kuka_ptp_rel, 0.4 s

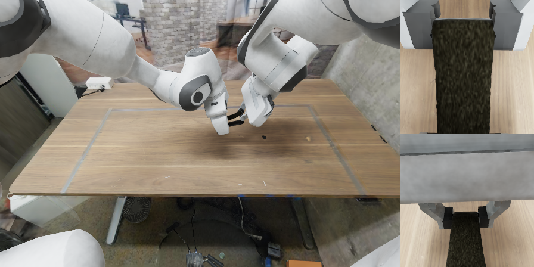R joints 35 14 -30 -129 53 131 -79, 520 -139 173, 0 51 -86, 100 0 -1, 23. L joints 23 40 -53 -119 29 151 89, 520 -78 135, 2 -31 -95, -100 -1 -1, 27. Camera 2 -8 621, 69 3 -73, 1 -100 -4

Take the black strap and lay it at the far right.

R: PTP_REL {A1 0.03, A2 0.03, A3 -0.10, A4 0.00, A5 0.05, A6 -0.04, A7 -0.08}
R: GRIP(21.3)
L: PTP_REL {A1 -0.04, A2 0.07, A3 0.02, A4 0.12, A5 0.02, A6 -0.04, A7 0.01}
L: GRIP(24.6)
